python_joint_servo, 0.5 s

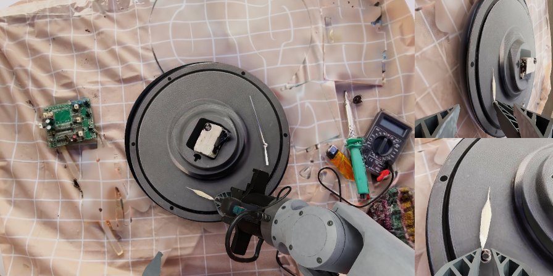R joints -75 -67 21 -53 11 1 18, 273 -17 50, 20 57 -80, 95 -32 1, 7. L joints 130 -84 -74 -72 -84 -3 -24, 171 81 109, 79 -27 -55, 52 -19 83, 42. Camera 302 -5 741, 13 1 -99, 0 -100 -1
right.servo_j([-1.315, -1.177, 0.362, -0.931, 0.194, 0.020, 0.317])
right.gripper.move(0.007)
left.servo_j([2.264, -1.473, -1.296, -1.262, -1.458, -0.057, -0.412])
left.gripper.move(0.042)

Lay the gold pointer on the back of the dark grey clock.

right.servo_j([-1.313, -1.180, 0.360, -0.925, 0.192, 0.016, 0.318])
right.gripper.move(0.030)
left.gripper.move(0.043)
